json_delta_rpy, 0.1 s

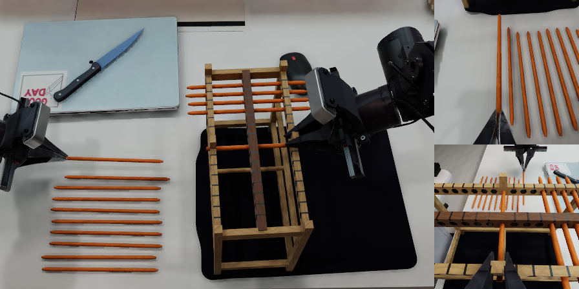R 360 -134 201, -2 86 -51, 100 1 -1, 12. L 428 250 58, -4 -78 -62, -100 7 -3, 5. Camera 0 2 830, 49 -3 -87, -6 -100 1

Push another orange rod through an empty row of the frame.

{"right": {"grip": 0.00}, "left": {"position": {"x": -5.1, "y": -2.4, "z": 25.0}, "rotation": {"roll": -0.2, "pitch": -2.0, "yaw": 0.6}, "grip": 0.00}}
